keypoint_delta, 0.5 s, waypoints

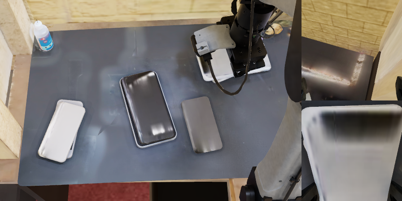R 207 699 418, 0 100 -1, -21 1 98, 73. L -350 408 161, -29 56 78, 93 -2 36, 98. Camera 721, 4 91 41, 100 -4 0

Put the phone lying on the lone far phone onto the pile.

R492449497495505523503493512 L500500500500500500500500500
